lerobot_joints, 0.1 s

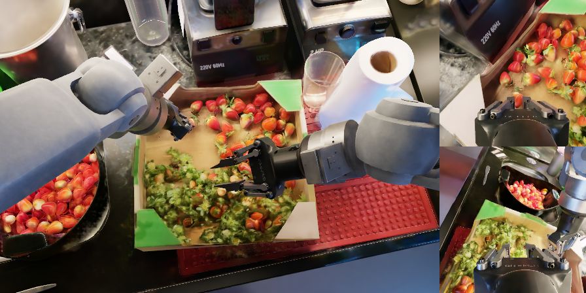R joints -126 -29 80 122 56 -12 -26, 408 -47 130, 24 71 -66, 94 0 34, 28. L joints 134 73 -72 -82 -108 32 14, 564 -26 18, 19 -36 -91, -88 -47 0, 14. Camera 229 -10 755, 35 -8 -94, -25 -97 -1
{"right_j1.pos": -126.2, "right_j2.pos": -29.3, "right_j3.pos": 80.2, "right_j4.pos": 121.8, "right_j5.pos": 56.1, "right_j6.pos": -11.5, "right_j7.pos": -26.1, "right_grip.pos": 27, "left_j1.pos": 134.4, "left_j2.pos": 73.1, "left_j3.pos": -71.9, "left_j4.pos": -82.5, "left_j5.pos": -108.1, "left_j6.pos": 32.2, "left_j7.pos": 14.0, "left_grip.pos": 14}

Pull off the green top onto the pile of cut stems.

{"right_j1.pos": -126.5, "right_j2.pos": -29.1, "right_j3.pos": 80.1, "right_j4.pos": 121.7, "right_j5.pos": 55.9, "right_j6.pos": -11.0, "right_j7.pos": -26.1, "right_grip.pos": 28, "left_j1.pos": 129.2, "left_j2.pos": 71.0, "left_j3.pos": -68.5, "left_j4.pos": -87.4, "left_j5.pos": -107.2, "left_j6.pos": 28.2, "left_j7.pos": 16.9, "left_grip.pos": 12}
